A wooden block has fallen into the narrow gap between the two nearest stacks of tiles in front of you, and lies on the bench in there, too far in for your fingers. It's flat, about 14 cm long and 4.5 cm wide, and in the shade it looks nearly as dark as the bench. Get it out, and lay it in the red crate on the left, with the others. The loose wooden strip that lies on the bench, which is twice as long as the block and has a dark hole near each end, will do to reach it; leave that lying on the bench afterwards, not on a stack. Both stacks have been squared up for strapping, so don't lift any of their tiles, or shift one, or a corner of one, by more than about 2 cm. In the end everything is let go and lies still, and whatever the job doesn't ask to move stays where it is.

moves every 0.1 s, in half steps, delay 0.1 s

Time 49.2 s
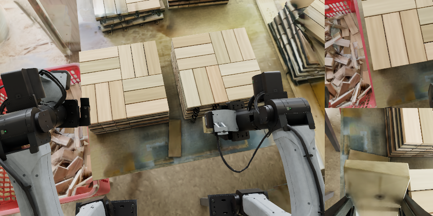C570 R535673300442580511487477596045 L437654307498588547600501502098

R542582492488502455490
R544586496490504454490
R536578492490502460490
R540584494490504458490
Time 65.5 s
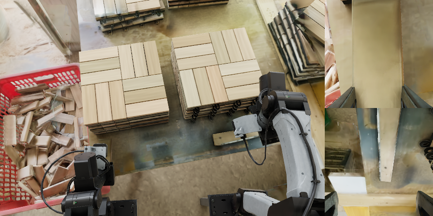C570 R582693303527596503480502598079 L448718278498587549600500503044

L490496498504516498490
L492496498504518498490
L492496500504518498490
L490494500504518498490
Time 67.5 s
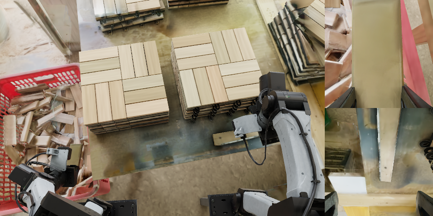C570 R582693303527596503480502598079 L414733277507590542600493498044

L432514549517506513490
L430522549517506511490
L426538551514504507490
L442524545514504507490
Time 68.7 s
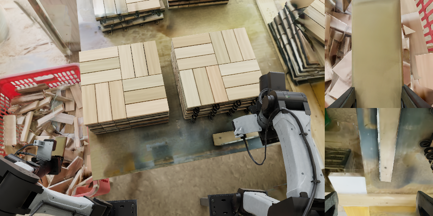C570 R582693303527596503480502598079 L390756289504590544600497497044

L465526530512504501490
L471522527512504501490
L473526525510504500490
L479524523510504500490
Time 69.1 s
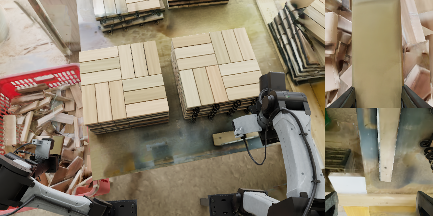C570 R582693303527596503480502598079 L384762292503589545600498497044

L483516521510504500490
L485510519510504500490
L487510519510504500490
L489510517510504500490
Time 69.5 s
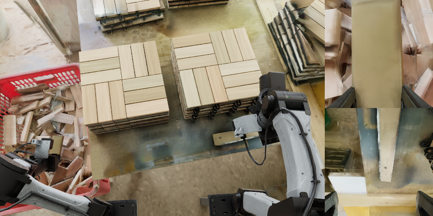C570 R582693303527596503480502598079 L381766293503589545600499497044

L491510516510504498490
L493510516510504498490
L493506516510504498490
L497500514510504498490
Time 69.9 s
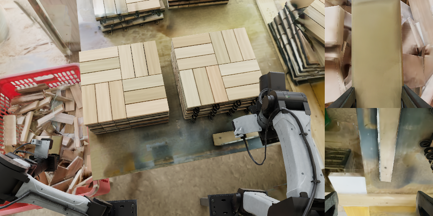C570 R582693303527596503480502598079 L380769293502589545600499497044

L501496514510504498490
L501496514510504498490
L501496514510504498490
L503496514510504498490
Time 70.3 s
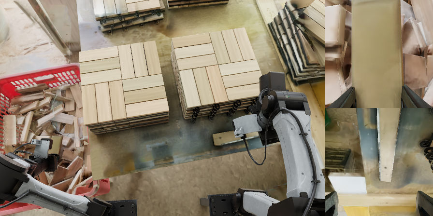C570 R582693303527596503480502598079 L379769293502589545600499497044

L503496512508504498490
L502496508506504498490
L500498506
hold
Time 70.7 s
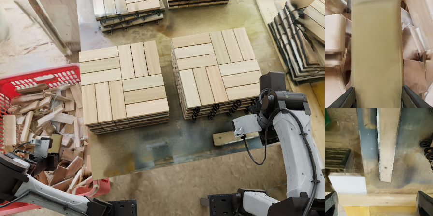C570 R582693303527596503480502598079 L379769295504587549600499495044

hold
L504502498
L502502498
L502502498
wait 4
L502506498
L500512498
L500514498
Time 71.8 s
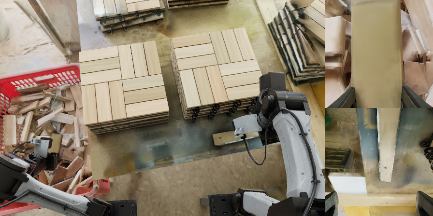C570 R582693303527596504480502598079 L380769295505587549600498495044

L496516500
L492514502
L494516500
L498516500
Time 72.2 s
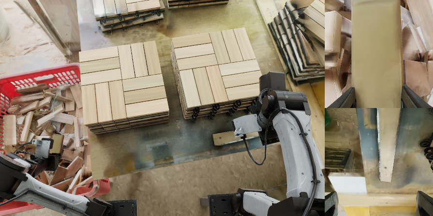C570 R582693303527596504480502598079 L380772295505587549600497494044

L498518500
L500518498
L502520498
L504520498
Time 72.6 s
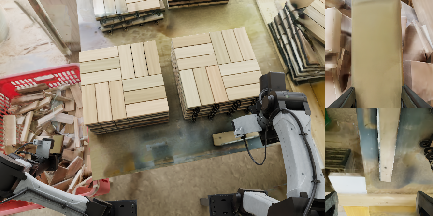C570 R582693303527596504480502598079 L379774296504587549600499494044

L504518498
L502518498
L502520498
L504520498
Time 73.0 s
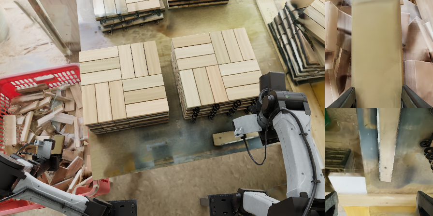C570 R582693303527596504480502598079 L379776296504587550600499494044

L504524494
L500500500500500500490
hold
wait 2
L500500500500500500517
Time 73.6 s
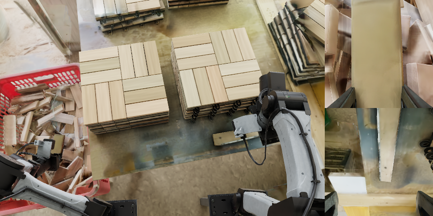C570 R582693303527596504480502598079 L379777296504586551600499494044

L500500500500500500517
L500500500500500500515
L512504495
L512504495
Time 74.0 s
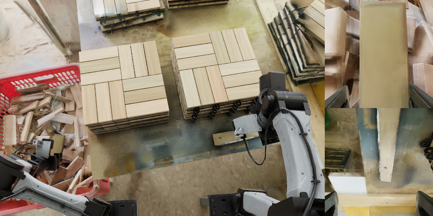C570 R582693303527596504480502598079 L377776297503586552600501494059

L512504495
L512496495
L512490495
L512466493498500496505
L512444493498500496505
L512410489498500496508
L505386488498500498505
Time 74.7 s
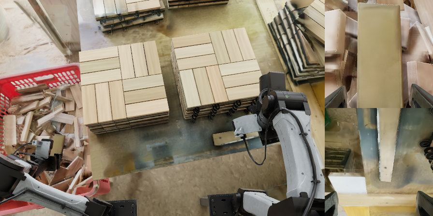C570 R582693303527596504480502598079 L379773295504586551600498494065

L494364490502500504507
L488352491502500506500
L491352484502500504506
L501354480
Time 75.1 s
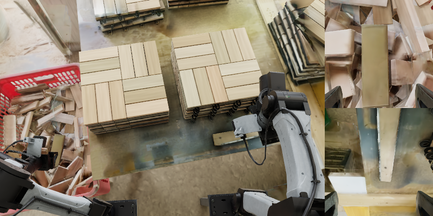C570 R582693303527596504480502598079 L379753294504586551600499494073

L505368480500502500505
L503376484
L498400490
L496420494
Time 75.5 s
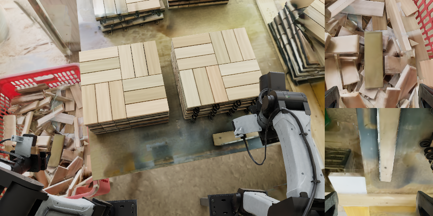C570 R582693303527596504480502598079 L380735291505586550600497494078

L494448496
L490462500
L484468503504500508500
L478468507506500510500
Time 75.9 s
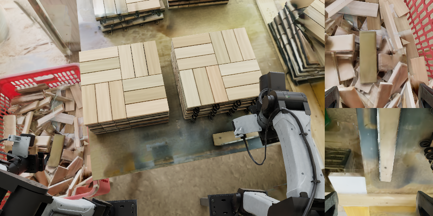C570 R582693303527596504480502598079 L383731290509587549600494493078

L474466507507498512500
L472466509507498514500
L474470509507500512500
L482480507504500510500
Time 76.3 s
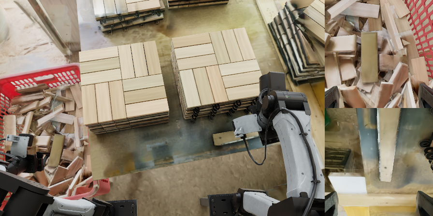C570 R582693303527596504480502598079 L381729290507586550600496494078

L490492504
hold
hold
hold
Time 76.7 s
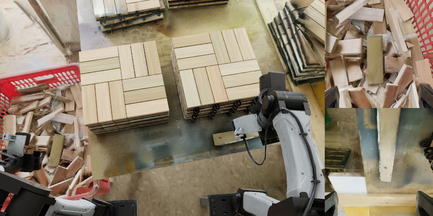C570 R582693303527596504480502598079 L380727290505586551600498494078

hold
hold
hold
L504502498
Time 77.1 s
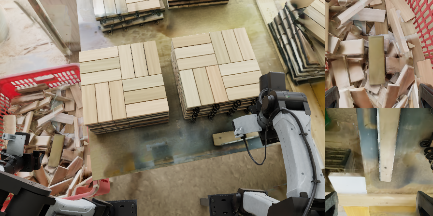C570 R582693303527596504480502598079 L379727291504586551600499494078

L504504498
L504504498
L504504498
L504504498
L504502498
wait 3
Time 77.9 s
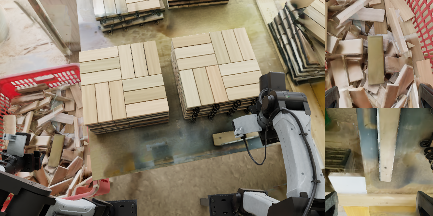C570 R582693303527596504480502598079 L380727290504586551600499494078

hold
hold
hold
hold
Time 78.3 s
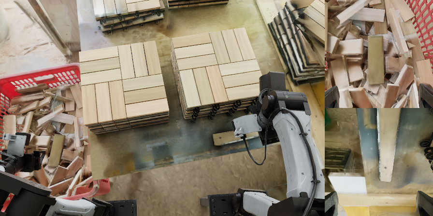C570 R582693303527596504480502598079 L380727290504586551600499494078

done
